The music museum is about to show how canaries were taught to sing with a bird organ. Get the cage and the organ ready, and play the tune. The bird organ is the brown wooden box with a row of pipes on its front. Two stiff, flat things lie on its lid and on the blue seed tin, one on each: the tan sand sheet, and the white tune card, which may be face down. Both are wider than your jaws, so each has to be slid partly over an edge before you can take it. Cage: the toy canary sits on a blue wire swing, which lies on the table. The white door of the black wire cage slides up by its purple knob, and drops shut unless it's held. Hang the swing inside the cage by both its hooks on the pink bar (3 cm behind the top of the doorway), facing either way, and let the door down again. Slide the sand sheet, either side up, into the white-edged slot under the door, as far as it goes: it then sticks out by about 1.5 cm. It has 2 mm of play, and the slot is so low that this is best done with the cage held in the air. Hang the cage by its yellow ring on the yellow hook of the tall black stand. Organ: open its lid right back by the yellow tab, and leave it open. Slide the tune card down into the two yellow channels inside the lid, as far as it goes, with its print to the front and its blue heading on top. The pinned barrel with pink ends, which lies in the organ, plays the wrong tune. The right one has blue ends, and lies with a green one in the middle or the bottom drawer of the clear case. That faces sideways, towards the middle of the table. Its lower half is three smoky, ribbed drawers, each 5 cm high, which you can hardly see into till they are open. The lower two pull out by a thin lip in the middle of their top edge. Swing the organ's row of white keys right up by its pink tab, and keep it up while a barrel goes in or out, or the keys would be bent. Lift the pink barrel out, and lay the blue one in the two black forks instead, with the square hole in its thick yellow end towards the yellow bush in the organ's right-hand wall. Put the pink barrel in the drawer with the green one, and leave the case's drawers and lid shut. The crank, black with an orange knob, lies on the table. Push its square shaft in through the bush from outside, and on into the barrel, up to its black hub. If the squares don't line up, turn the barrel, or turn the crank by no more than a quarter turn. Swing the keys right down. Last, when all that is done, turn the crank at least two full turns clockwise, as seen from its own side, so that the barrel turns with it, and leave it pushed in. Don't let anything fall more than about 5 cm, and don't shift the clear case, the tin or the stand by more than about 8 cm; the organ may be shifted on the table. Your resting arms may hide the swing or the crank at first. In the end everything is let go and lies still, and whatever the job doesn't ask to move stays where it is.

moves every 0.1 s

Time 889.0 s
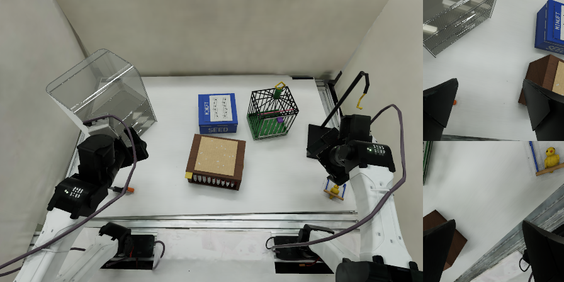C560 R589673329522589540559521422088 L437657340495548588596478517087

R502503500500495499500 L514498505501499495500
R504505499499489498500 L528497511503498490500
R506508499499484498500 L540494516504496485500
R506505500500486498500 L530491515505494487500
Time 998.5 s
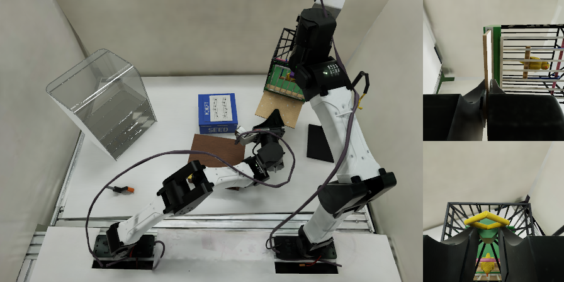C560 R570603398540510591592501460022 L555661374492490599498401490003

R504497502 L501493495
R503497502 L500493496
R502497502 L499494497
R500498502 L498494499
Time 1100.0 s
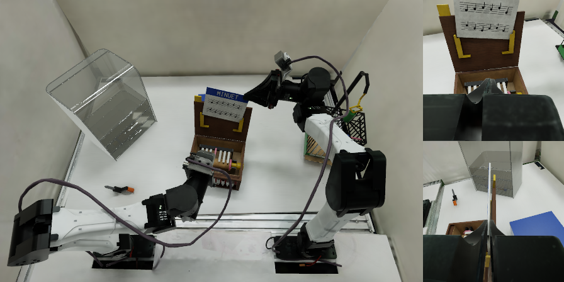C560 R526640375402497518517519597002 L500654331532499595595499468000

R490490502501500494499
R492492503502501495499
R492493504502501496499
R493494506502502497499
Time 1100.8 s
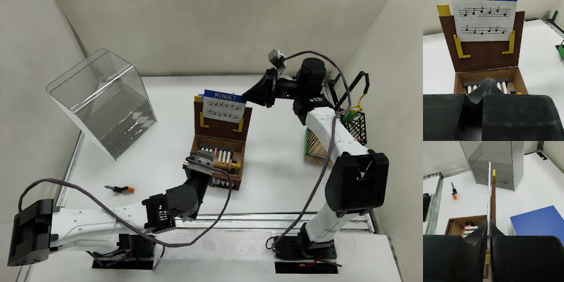C560 R524641375402504517518519597003 L500654331532499595595499468000

R493495502
R493494502
R493493502
R493493502
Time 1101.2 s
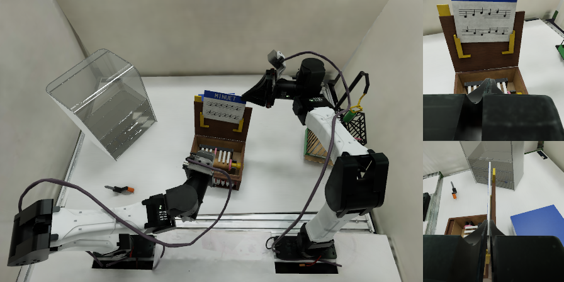C560 R524642375402505517518520596003 L500654331532499595595499468000

R494493503
R495493503
R496493502
R497493501503500501499
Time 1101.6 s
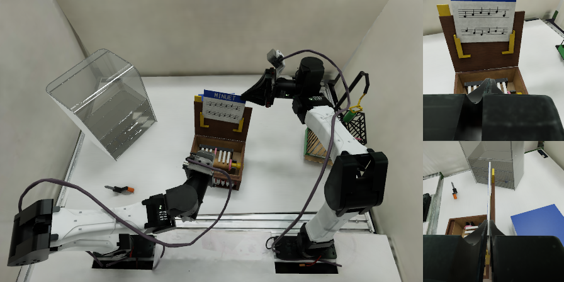C560 R524641376402505517518521596003 L500654331532499595595499468000

R497494501503500501499
R497494501503500501499
R497495501503500501499
R498496500503500500499
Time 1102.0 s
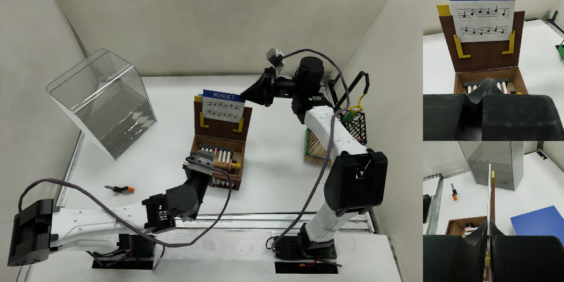C560 R523641376402504517518521596002 L500654331532499595595499468000

R499497500
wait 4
R500507499500500499499
R500513497498499499499
R499517496497499499499
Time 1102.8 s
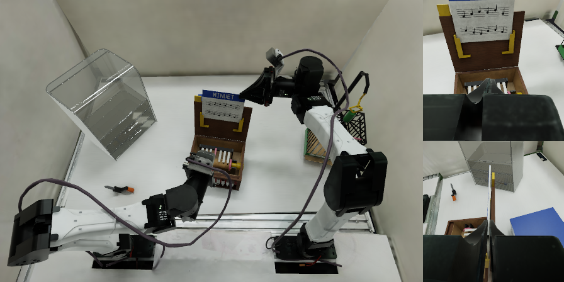C560 R522640376402504517518519596002 L500654331532499595595499468000

R500519496496499499499
R499522495496499499499
R499525495495499498499
R499527495495499498499
R500526495494500499499
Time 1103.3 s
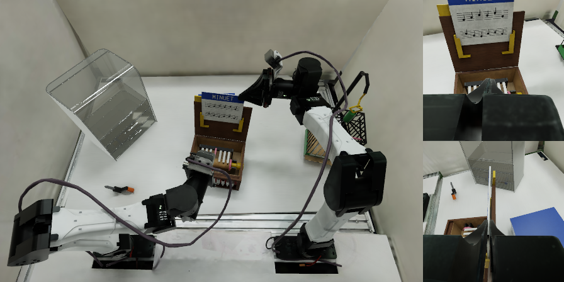C560 R522642376401504517517519597002 L500654331532499595595499468000

R500528495494500500499
R501527496494500500499
R502522497495500500499
R502517498495500499499
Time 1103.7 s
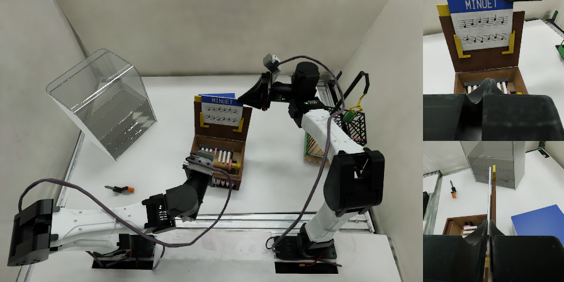C560 R521645375401505517517520597002 L500654331532499595595499468000

R502516498495500499499
R502517498495500499499
R502516498495500499499
R502516498495500499499
R502516498495500499499
R502515498495500499499
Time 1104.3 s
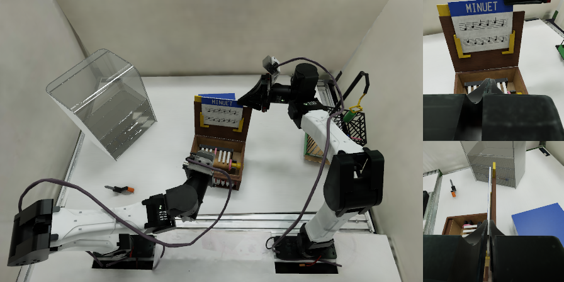C560 R521647375402505517517520596002 L500654331532499595595499468000

R502510499496500500499
R502505499497500500499
R502502499
hold
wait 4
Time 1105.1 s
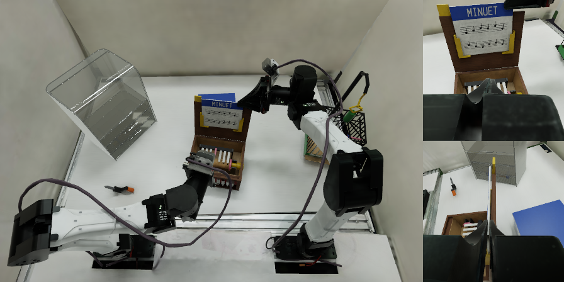C560 R522648375402506516517521596002 L500654331532499595595499468000

hold
hold
hold
R499501499498500500525 L496502505497505506514
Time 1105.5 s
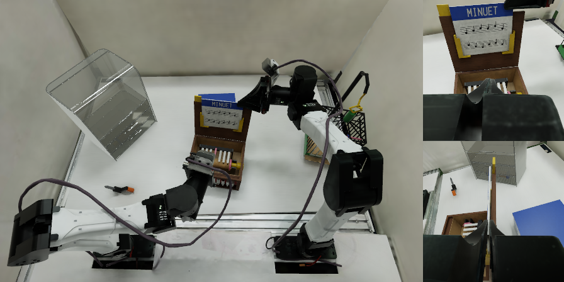C560 R522649375402506517517522596003 L500654330532500595595499468000

R499501499498499500525 L491505509495509513507
R499501499498499500522 L486509511493513520509
R500497499 L484510510493515522500
R506481502 L485512509492517524507
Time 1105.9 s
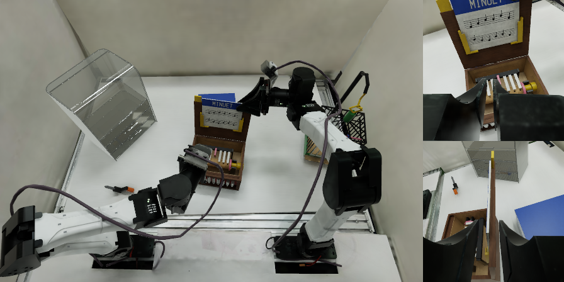C560 R522651374402507516518526595026 L494657334538510592591512460009

R513468505504500500500 L484515508492518526505
R521455509508506500500 L482513509492518526508
R527447512513512499500 L481511509493517524506
R525455508513513499500 L486506505494515519500
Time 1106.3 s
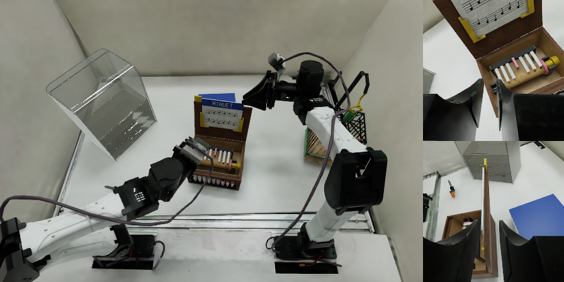C560 R527646378403508522524526594026 L487662338544528585581529448018

R525461505512517497500 L485506507494516520505
R527467505512521496500 L483506509493517521505
R518479494508524495500 L478505513493517522508
R508492483503526495500 L477506513493517522506
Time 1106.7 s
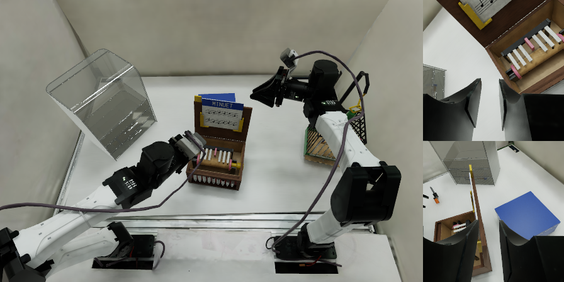C560 R533641378409510541542521588026 L479665342546543578568539438025

R501500474500527495500 L479510511493517523509
R498500473500527495500 L480511510493517523506
R499499473501528495500 L479510511493517523508
R502500475500529495500 L478508513493517522505
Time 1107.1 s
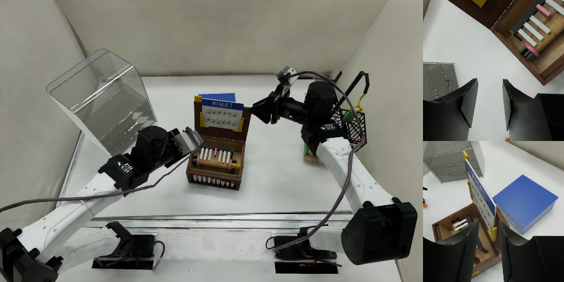C560 R532646367422518559562521576026 L471669346543559568550547427034

R505502476500530495500 L477507514494516522508
R506501477500531495500 L477507514494516521506
R506502480501532495505 L477507513493516522509
R506503482502533496505 L476507514493516522506
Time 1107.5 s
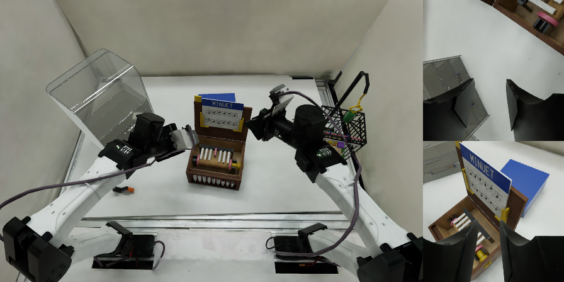C560 R529650357439525575579517559029 L463672351536572559531550419044

R502504486503533498500 L473507516493515523508
R500504489505534500500 L471508516493514523505
R496507493505533501500 L471508515493513522509
R493510496505532502500 L472507514493513521506
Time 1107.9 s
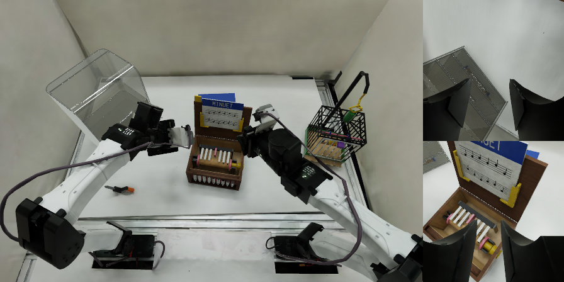C560 R524659349459531586591511540031 L455676356526583549511548413053

R498501503506527505500 L478504511495510517500
R492501505506527506500 L477503511495510517505
R486500504506526508500 L476504512495510518505
R484495503507522509500 L478502512496508515500
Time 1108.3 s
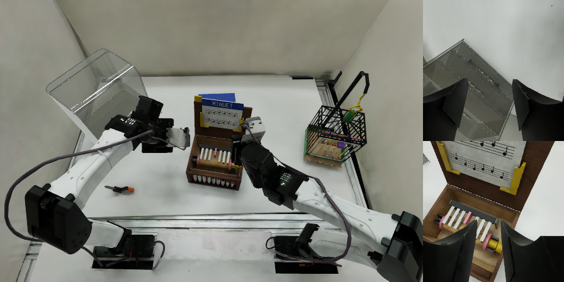C560 R519668347477534591597506522031 L450678360517589543495544411059

R483500500505520508500 L478503512495508515506
R487499501505521507500 L478503511495508515505
R484503499504521506500 L477502512495508516500
R478508495503521505500 L475503513495508517505
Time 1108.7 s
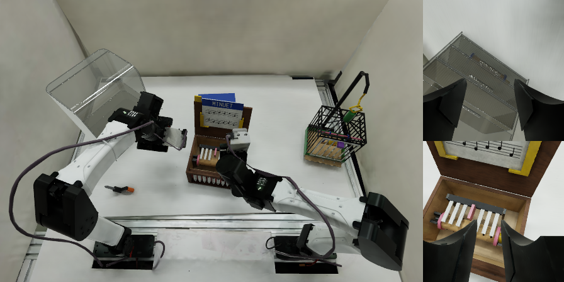C560 R514677345491536593600503508031 L445680363507592539483539410064

R481512495503522503500 L474504512494508518505
R484510495503521503500 L476503512494508517500
R482510496503518503500 L476503512494507516506
R479511497504516503500 L476503511494507516506
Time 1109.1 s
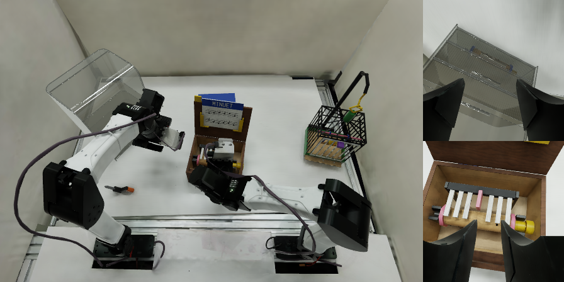C560 R507686342506539592600499494031 L440682367496594534471532410071

R474512497504514502500 L474503511494507516500
R481504498504511502500 L479501508495506513500
R491494500505508503500 L477502510494507515505
R500484502506506504500 L474504512493508518505
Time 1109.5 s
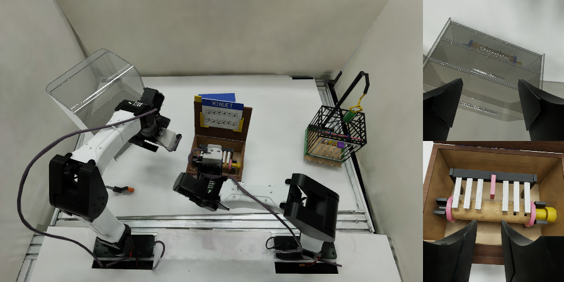C560 R501693341514540591599498486031 L436684370487594531461524411076

R500481503506504504500 L477503510494507515500
R499481503506503503500 L475505510494507516505
R498481503506503503500 L476502509494507515505
R497482503505503503500 L477502510494506515500
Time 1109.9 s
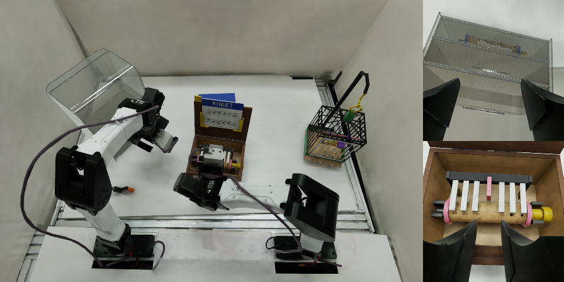C560 R502692341516538591599498484031 L431686373477593528452515413082

R496484503504502503500 L481501509495505512500
R498490501503501502500 L483502506496503510506
R500496500 L485502504496502508506
L485503504497502508500
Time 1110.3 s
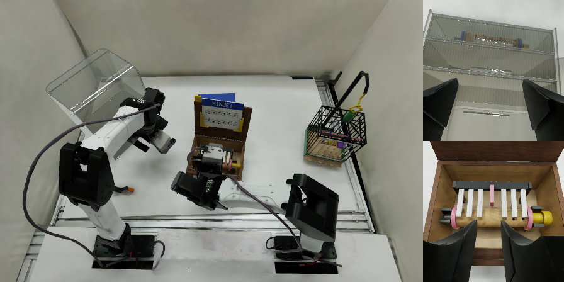C560 R501689342517535592598501482031 L428688375471592527448508415087

L486506504496501507500
L486506505497501507500
L486507504497501507500
L487505504497500506500
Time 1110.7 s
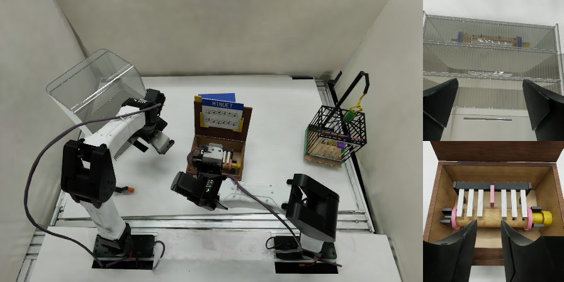C560 R501688342516535592598501482031 L427689376467591526446505416087

L489503502498500505500
L490502500497500504500
R500502500 L491501500498500503500
R500502500 L491501500498499503500
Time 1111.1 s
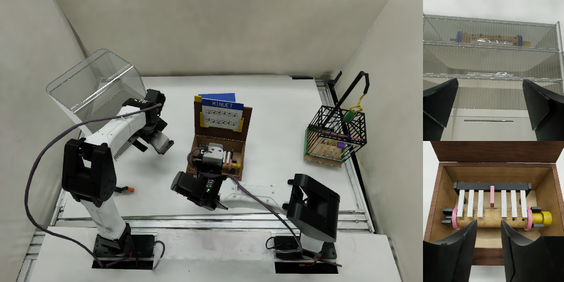C560 R501688342516535592598501482031 L426690376466590526446503416087

R500502500 L491501500498499502500
R500502500 L492501499498499502500
R500502500 L495500499
R500502500 L499499500
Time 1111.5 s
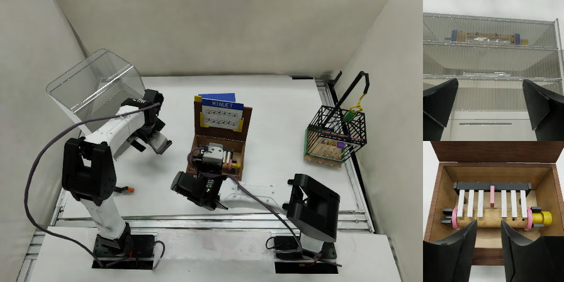C560 R501688342516535592598501482031 L424690376464590524447502415087

R500502500
R500502500
R501502499
R501502499
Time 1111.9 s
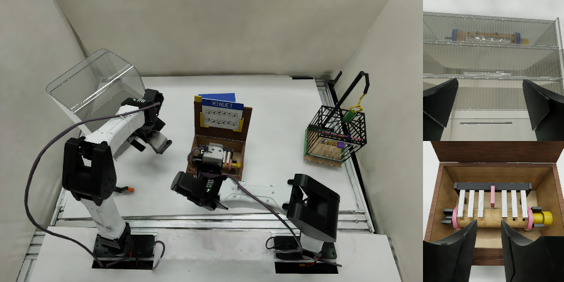C560 R501688342516535592598501482031 L424690377464590525447502415087

R501502500
hold
hold
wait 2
R503507506499499498500 L505514499499502499500
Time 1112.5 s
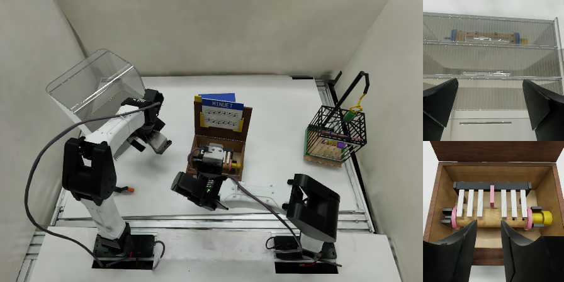C560 R501688342516535592598501482031 L424690376464590524447501415087

R506512512498499497500 L508529498498503498500
R507515515498499496500 L510537498497504498500
R506512520499500497500 L505547498497503498500
R505510523 L502549502499503497500
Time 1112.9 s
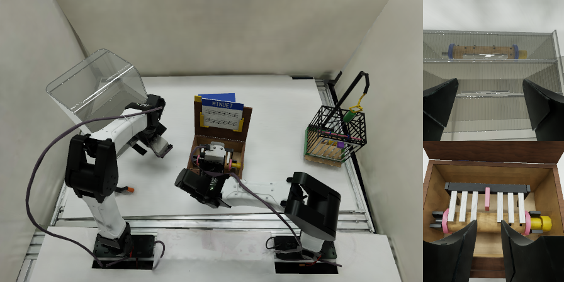C560 R503691345517535592599499483031 L424698376463591522446498416087

R502509517 L497542506500502497500
R501509511 L492536508500502497500
R499508510 L490528509
R499510513 L488525505500500498500
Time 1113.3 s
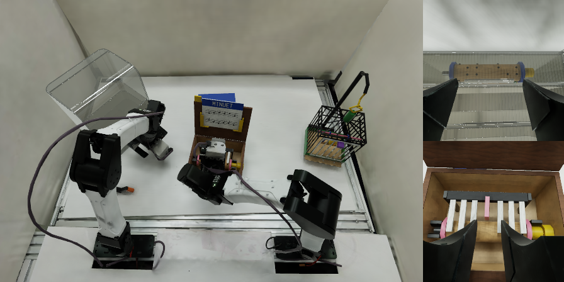C560 R504692348516535592599499483031 L422707378464591522444498417087

R500507516500500499500 L491520500
R501504518501501499500 L497515497498500498500
R500505513 L498512495
R500507508 L498510495
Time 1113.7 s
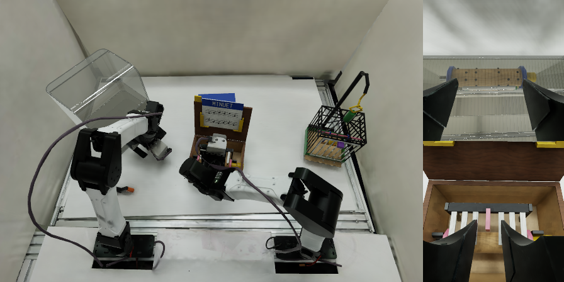C560 R504690352516533593598501483031 L421709379465591522444498417087

R499509505 L498509495498500498460
R500510504 L498509495498500498460
R500510504 L498509495498500498460
R500511504 L498509495498500498460
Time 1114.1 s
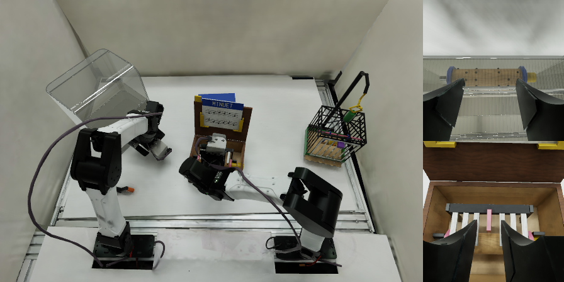C560 R504691352516533593598500483031 L421709379465591522444498417069

R500510504 L498508495499500499460
R500506503 L498508495499500499460
L498508495
L498509495
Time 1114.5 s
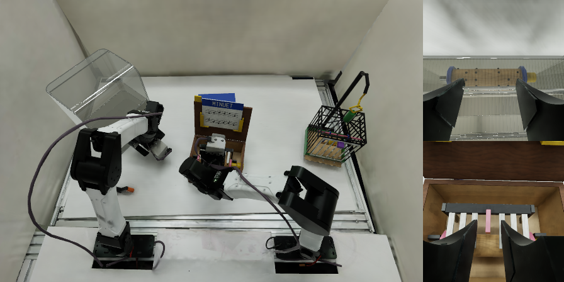C560 R504692353517533593598499482031 L421709379465591522444498417069

L498508495
L497508494499499499490
L504503488499498499490
L511497481500497499490
L522500472497497494490
L530501465493496489490
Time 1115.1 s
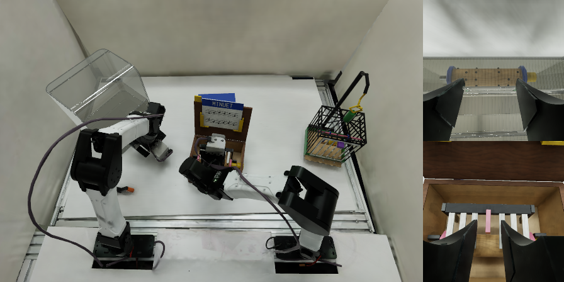C560 R504692353517533593598499482031 L423709377464591523444499417069

L527501468493496488490
L530498470493496486490
L531496472493496485490
L530495474494496485490
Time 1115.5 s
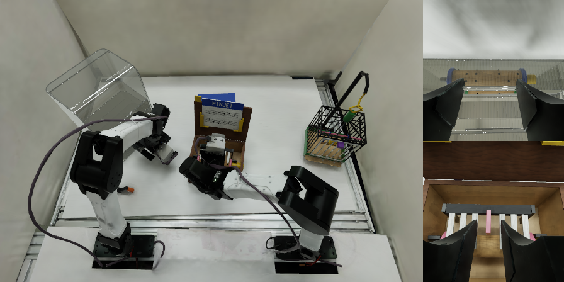C560 R504692353517533593598499482031 L429709373471594519444499417069

L530495475494496485490
L527495476494497486490
L525495478494497487490
L523495479495497488490
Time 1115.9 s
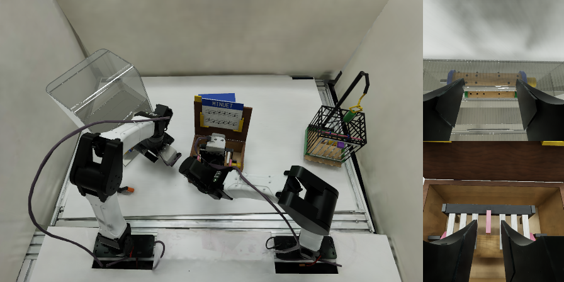C560 R504692353517534593598499482031 L434709369477596515444500417069

L522495481495496489490
L520495482495496490490
L519497484496497492490
L518499485497498494490
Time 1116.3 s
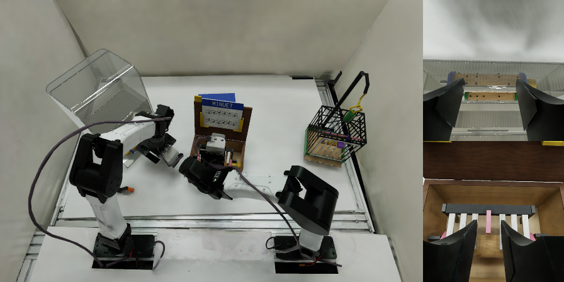C560 R504692353517534593598499482031 L436709368480597514444500417069

L518501486497499495490
L516501487497499495490
L514501488497499495490
L513501489497499495490
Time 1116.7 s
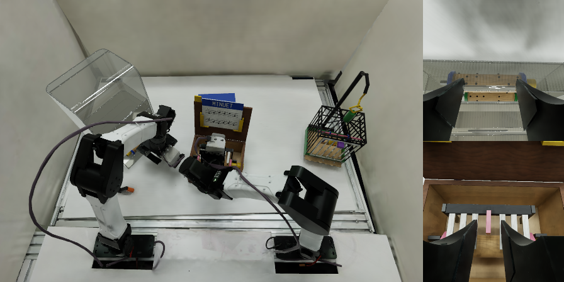C560 R504692353517534593598499482031 L437709367480597513444500417069

L513501489497499495490
L513501489497499495490
L513501489497499495490
L512501490497499495490
L509501492498499496490
